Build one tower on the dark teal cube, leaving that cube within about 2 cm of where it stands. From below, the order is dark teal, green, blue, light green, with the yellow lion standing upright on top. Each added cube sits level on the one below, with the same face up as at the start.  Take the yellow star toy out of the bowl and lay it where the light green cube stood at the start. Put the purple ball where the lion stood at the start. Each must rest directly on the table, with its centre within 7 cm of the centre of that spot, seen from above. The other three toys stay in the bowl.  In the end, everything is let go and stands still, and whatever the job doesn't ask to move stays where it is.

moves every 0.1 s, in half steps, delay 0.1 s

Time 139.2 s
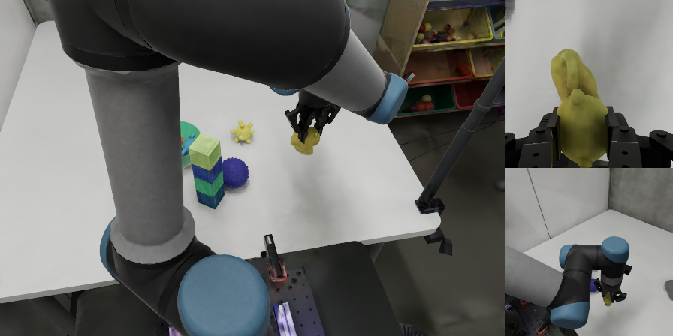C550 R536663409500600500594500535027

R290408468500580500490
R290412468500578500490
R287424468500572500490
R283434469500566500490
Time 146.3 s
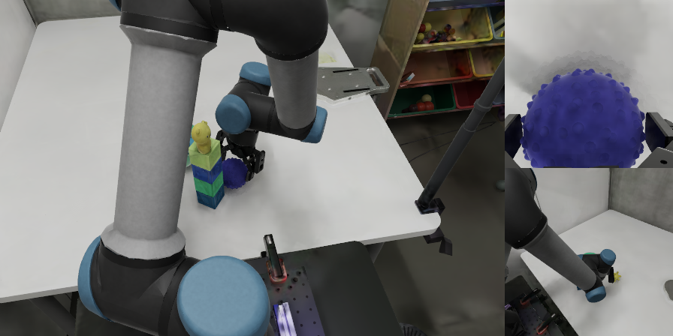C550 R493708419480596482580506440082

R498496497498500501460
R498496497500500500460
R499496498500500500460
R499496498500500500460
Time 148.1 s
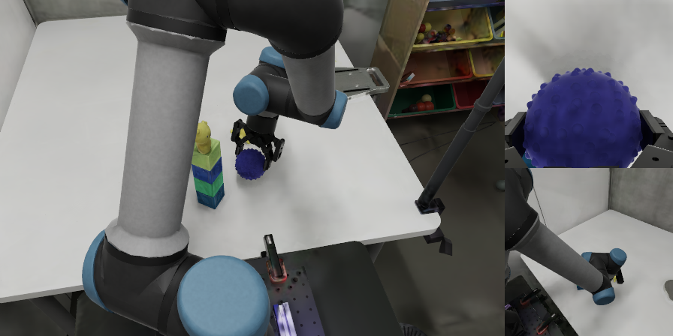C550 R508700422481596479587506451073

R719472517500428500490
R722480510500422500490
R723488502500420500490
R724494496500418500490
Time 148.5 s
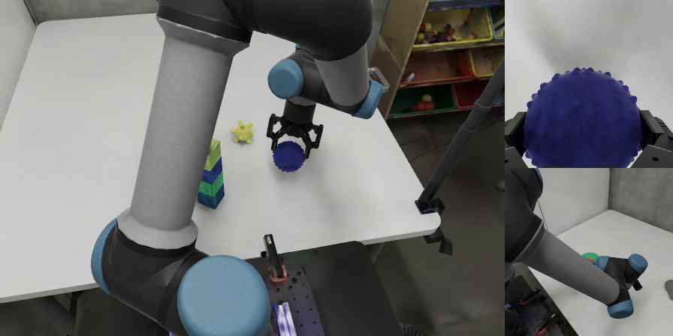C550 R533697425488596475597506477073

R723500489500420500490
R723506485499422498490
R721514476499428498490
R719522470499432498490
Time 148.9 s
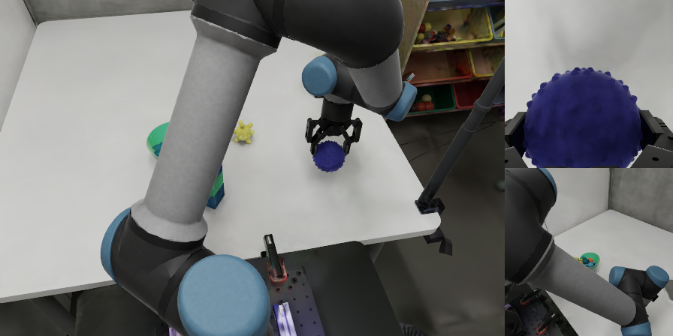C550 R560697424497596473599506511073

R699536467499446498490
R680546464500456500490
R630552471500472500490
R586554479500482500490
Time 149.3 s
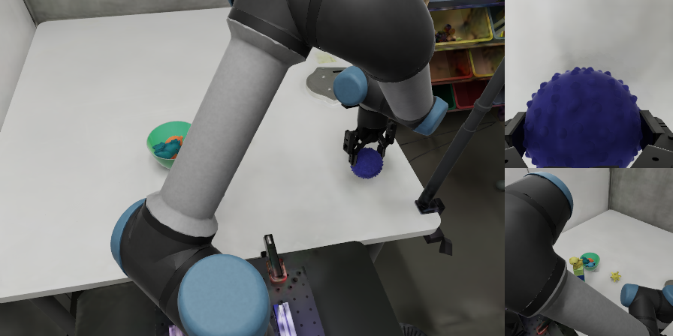C550 R584700421504596473594506534073

R550546488500490500490
R527536493
R515522497
R509512498
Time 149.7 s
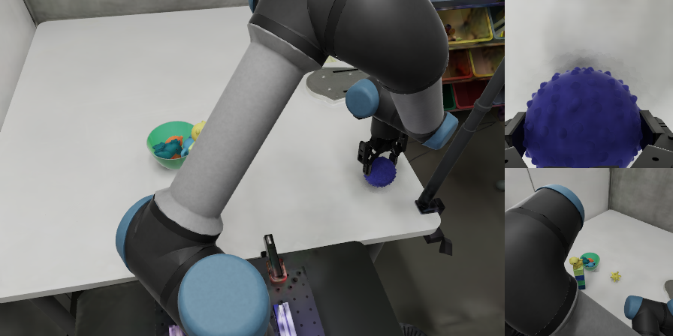C550 R592706419505596473592506540073

R506506498
R504502499
R504500499
hold
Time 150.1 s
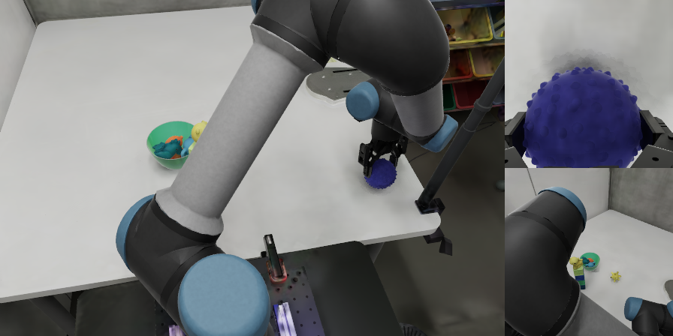C550 R592708418505596473591506540073

hold
hold
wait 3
R498502501500500500514
R498502501500500500512
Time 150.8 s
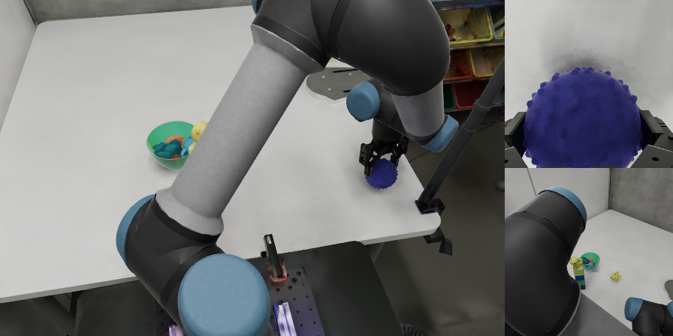C550 R593707418505596473591506540073

R498502501500500500512
R498502501500500500512
R500502500500500500508
hold
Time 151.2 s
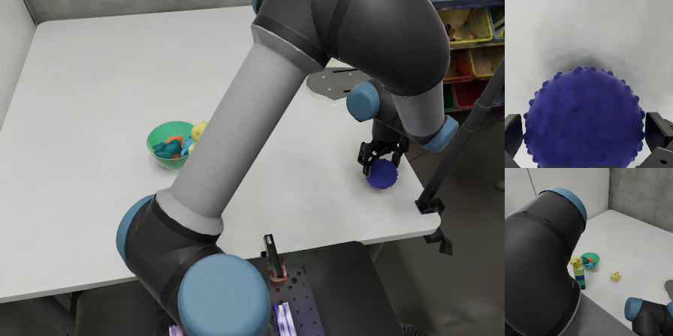C550 R593708418505596473591506540085

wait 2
R500478500
R501456502
R504414502
R506376505
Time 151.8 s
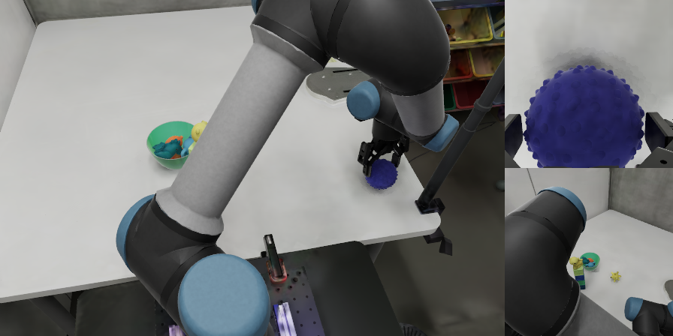C550 R593706418505596473591506540085

R508370504
R508376504
R507404502
R504428502
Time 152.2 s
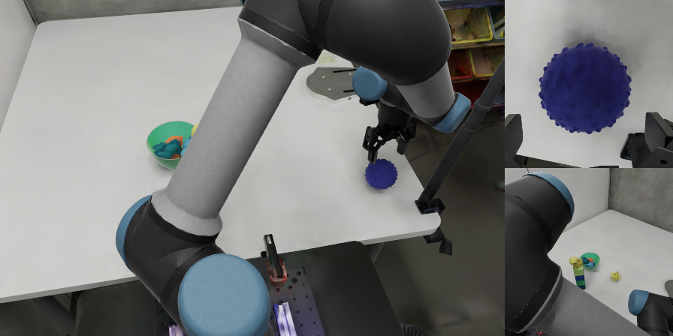C550 R593693419505596473591506540085

R503452500
R503468500
R503480500
R503486500
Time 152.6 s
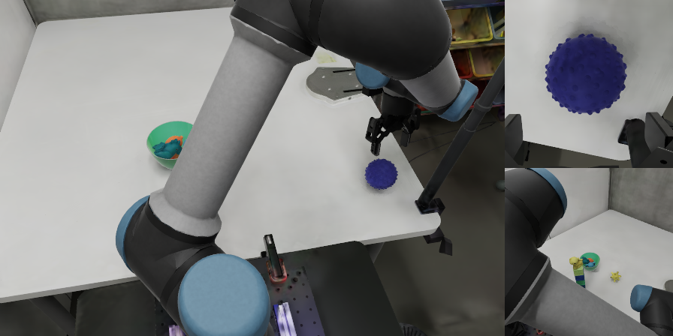C550 R593687419505596473591507540085

R503490500
R502490499
R502492499
R502494499
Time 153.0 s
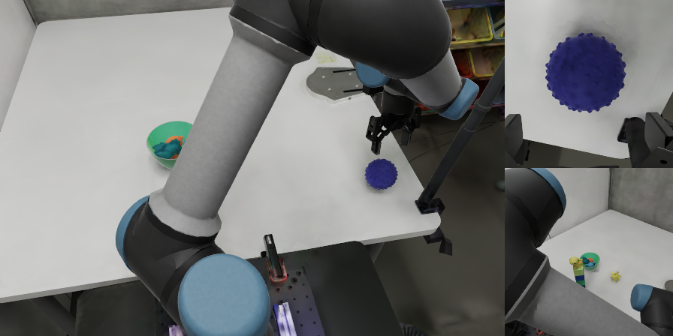C550 R594686419505596473591506540085

hold
hold
hold
hold
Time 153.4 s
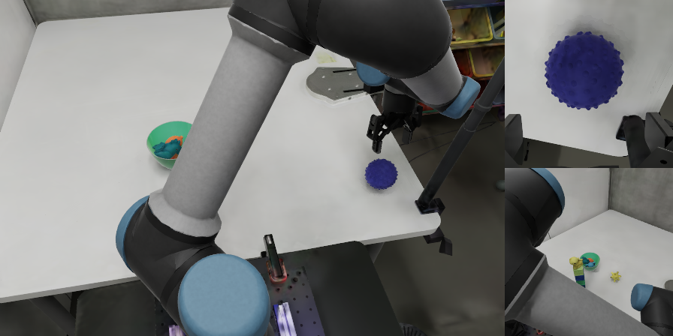C550 R594685419505596474591506540085

hold
hold
hold
hold
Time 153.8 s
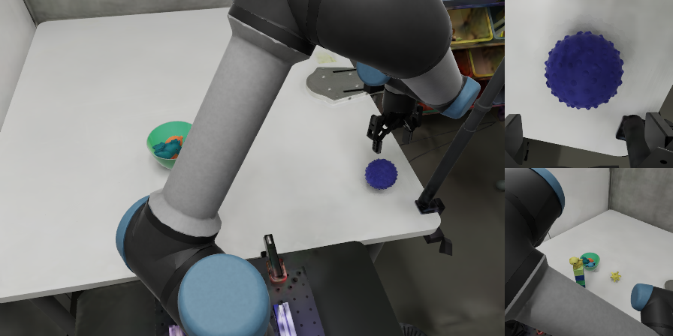C550 R594685419505596474591506540085

hold
hold
hold
hold
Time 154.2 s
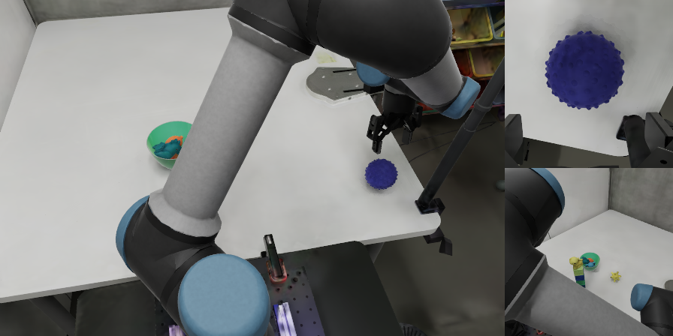C550 R594685419505596473591506540085

hold
hold
hold
hold
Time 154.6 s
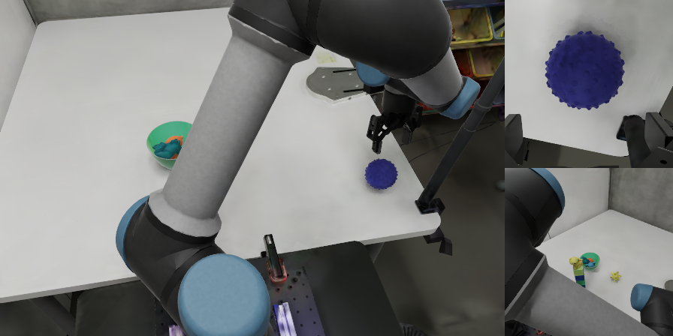C550 R594685419505596473591506540085

done
